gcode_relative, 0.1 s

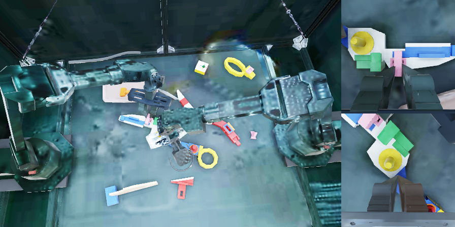R 43 22 26, 2 1 -100, 37 -93 -1, 0. L 135 88 31, -32 11 -94, 36 93 -1, 11. Camera -168 27 795, 37 -3 -93, -9 -100 -1

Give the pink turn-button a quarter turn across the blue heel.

T1 G91 G1 X0.2 Y0.1 Z1.9 A0.1 B-0.1 C0.1 S0.0
T2 G91 G1 X0.2 Y-0.3 Z0.2 A0.0 B0.0 C0.0 S0.0
